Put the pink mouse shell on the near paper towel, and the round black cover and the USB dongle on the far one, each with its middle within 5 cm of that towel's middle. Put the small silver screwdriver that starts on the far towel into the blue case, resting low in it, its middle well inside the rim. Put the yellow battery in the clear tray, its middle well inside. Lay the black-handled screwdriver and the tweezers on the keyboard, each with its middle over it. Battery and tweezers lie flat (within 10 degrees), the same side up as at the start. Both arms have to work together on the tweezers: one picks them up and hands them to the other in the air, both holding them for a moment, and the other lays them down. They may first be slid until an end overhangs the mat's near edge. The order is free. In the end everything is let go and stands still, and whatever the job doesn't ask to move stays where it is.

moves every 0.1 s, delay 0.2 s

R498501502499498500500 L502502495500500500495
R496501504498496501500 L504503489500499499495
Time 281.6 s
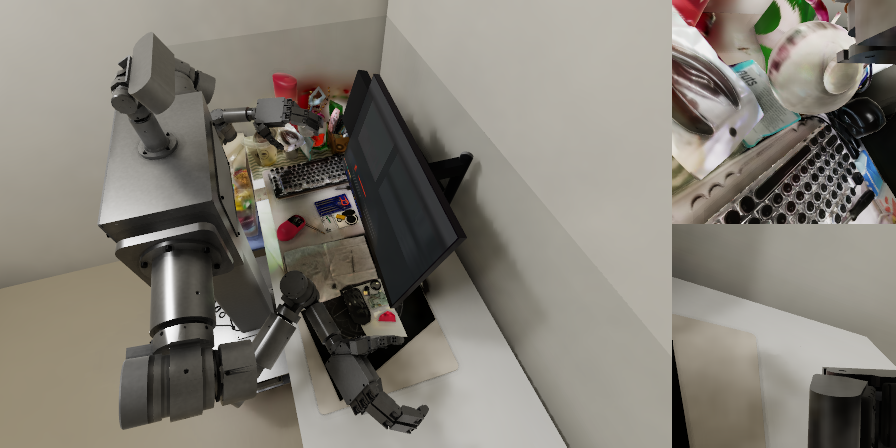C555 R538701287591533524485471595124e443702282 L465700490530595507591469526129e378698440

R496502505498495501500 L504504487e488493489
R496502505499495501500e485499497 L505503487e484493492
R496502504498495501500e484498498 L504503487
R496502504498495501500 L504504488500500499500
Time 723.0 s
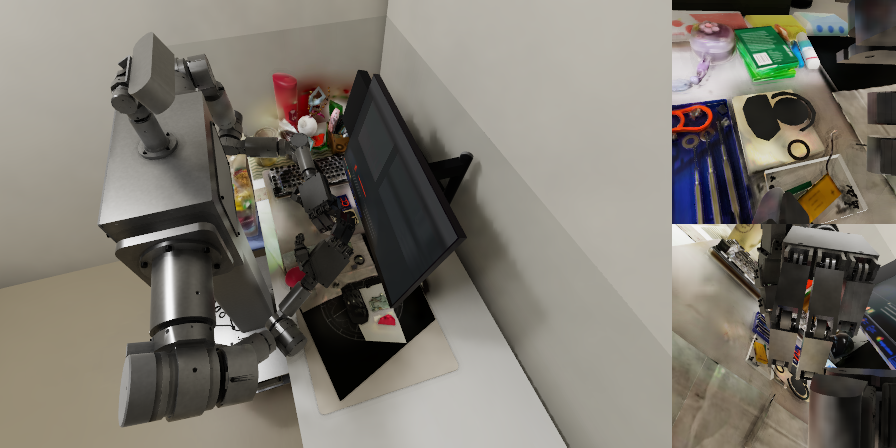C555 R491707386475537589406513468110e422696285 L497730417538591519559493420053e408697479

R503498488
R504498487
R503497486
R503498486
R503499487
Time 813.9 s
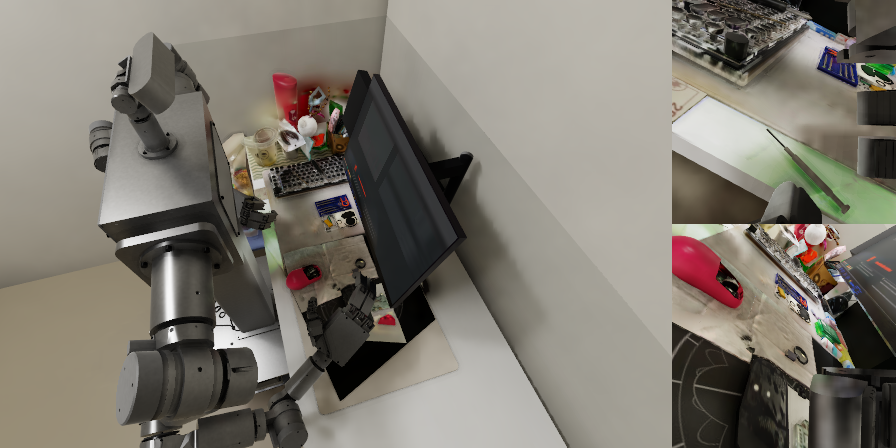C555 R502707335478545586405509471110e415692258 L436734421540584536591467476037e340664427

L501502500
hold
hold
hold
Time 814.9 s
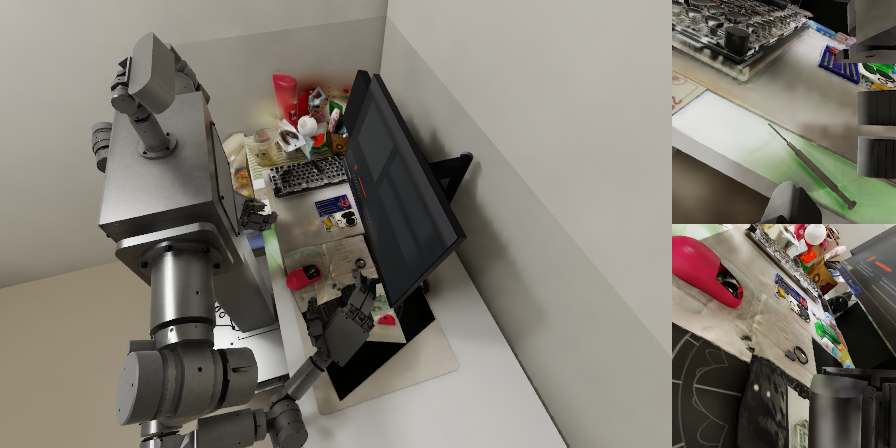C555 R502707335478545586405509471110e415692258 L436736421541583537591466476037e340665427

L500502500
L500503500
L500502500
L500502500
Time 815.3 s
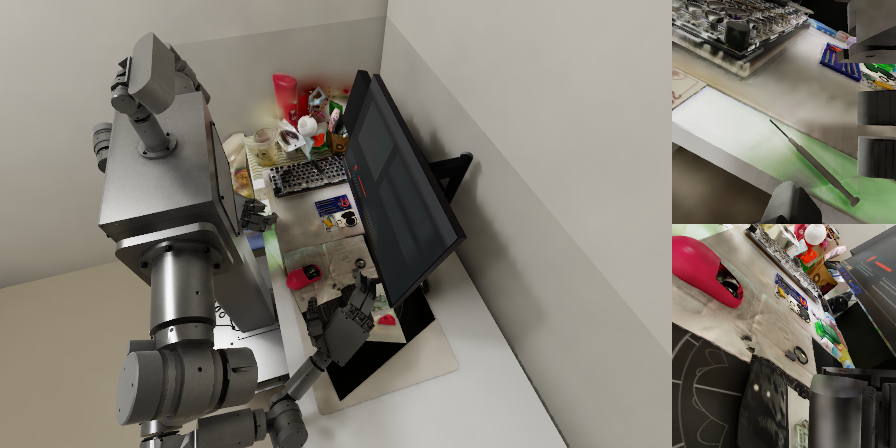C555 R502707335478545586405509471110e415692258 L437737421541583537591466476037e341666427

L500503500
L500502500
L500502500
L500502500
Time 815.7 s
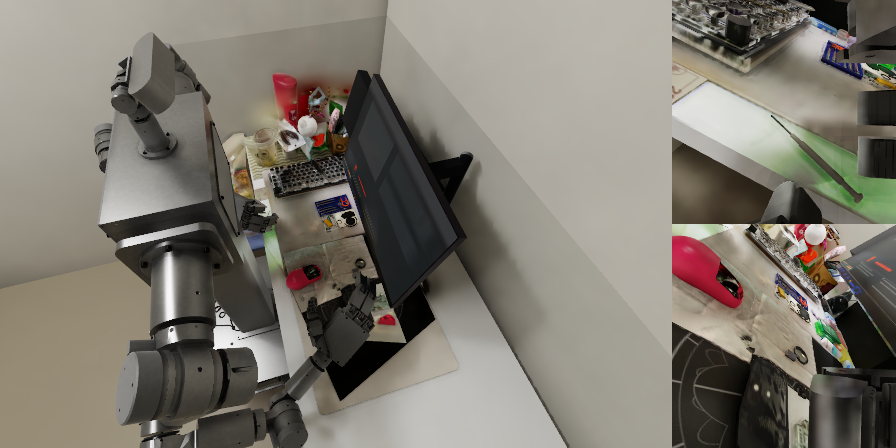C555 R502707335478545586405509471110e415692258 L436738420541583537591466476037e341666427

L500502500
hold
L500502500
L500503500
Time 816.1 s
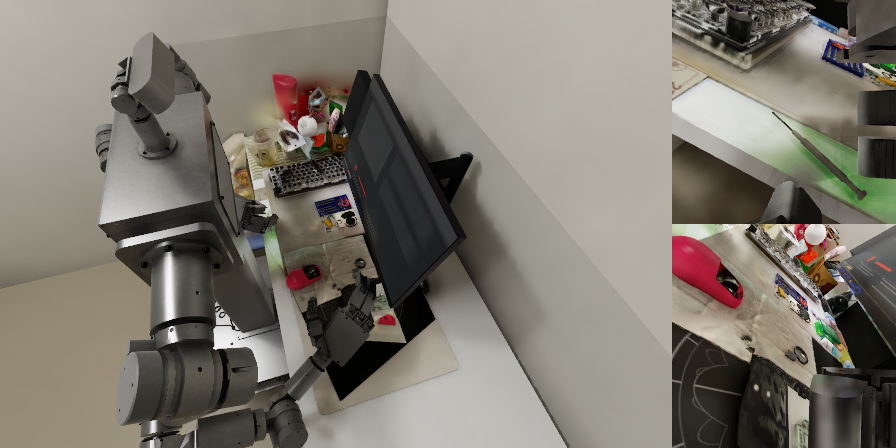C555 R502707335478545586405509471110e415692258 L436739420541583537591466476037e342667427

hold
hold
hold
hold
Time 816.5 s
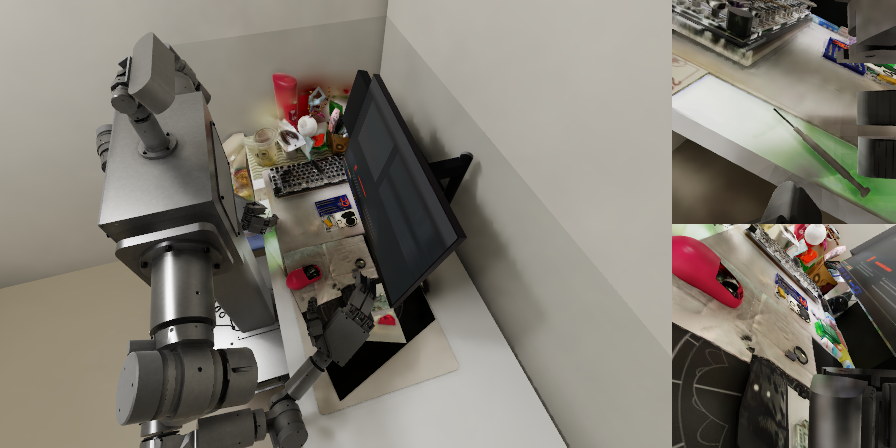C555 R502707335478545586405509471110e415692258 L436740420541583537591466476037e342668428

hold
L500501500501500499500
L501502499502499497500
L501502498502498497500
L501501498501498498500
L500502499501498498500
hold
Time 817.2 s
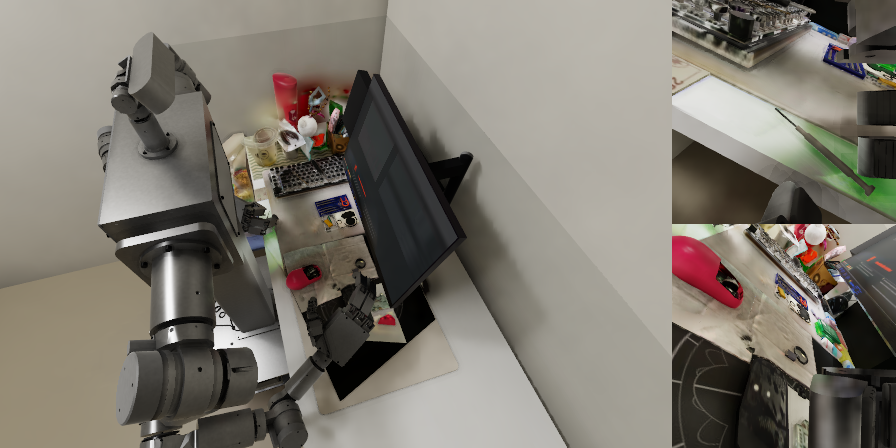C555 R502707335478545586405509471110e415692258 L436740420543581540590464476037e343668427

L500501499500500499491
L500501499500500500491
L500502500
hold
